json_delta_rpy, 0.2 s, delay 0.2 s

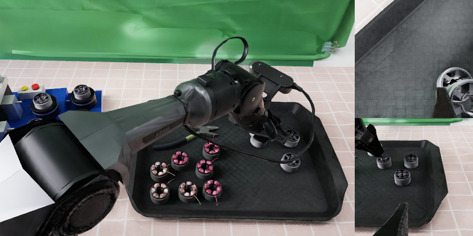R 174 -293 138, 95 2 -31, 3 -100 0, 100. L 417 -149 69, 39 -41 -82, -72 -69 0, 35. Camera 17 28 521, 68 -2 -73, 0 -100 2

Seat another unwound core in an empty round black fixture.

{"left": {"position": {"x": 4.4, "y": 58.0, "z": 6.4}, "rotation": {"roll": -0.3, "pitch": -0.1, "yaw": 5.5}, "grip": 0.25}}
